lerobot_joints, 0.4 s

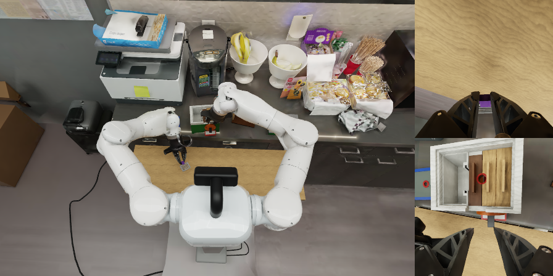R joints 1 -64 5 -87 172 33 -75, 467 22 132, 15 26 -95, 12 -96 -24, 25. L joints -11 -51 41 -86 149 30 71, 318 171 -10, -48 -19 -86, 49 -87 -8, 14. Camera -162 16 1101, 49 2 -87, 3 -100 -1
{"right_j1.pos": 1.2, "right_j2.pos": -64.0, "right_j3.pos": 4.8, "right_j4.pos": -87.4, "right_j5.pos": 171.8, "right_j6.pos": 33.4, "right_j7.pos": -75.5, "right_grip.pos": 28, "left_j1.pos": -10.5, "left_j2.pos": -51.0, "left_j3.pos": 41.4, "left_j4.pos": -85.6, "left_j5.pos": 149.5, "left_j6.pos": 30.2, "left_j7.pos": 71.2, "left_grip.pos": 16}

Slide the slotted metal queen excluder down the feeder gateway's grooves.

{"right_j1.pos": 1.2, "right_j2.pos": -64.0, "right_j3.pos": 4.8, "right_j4.pos": -87.4, "right_j5.pos": 171.8, "right_j6.pos": 33.4, "right_j7.pos": -75.5, "right_grip.pos": 29, "left_j1.pos": -18.3, "left_j2.pos": -41.6, "left_j3.pos": 45.1, "left_j4.pos": -94.0, "left_j5.pos": 138.8, "left_j6.pos": 4.2, "left_j7.pos": 65.7, "left_grip.pos": 0}
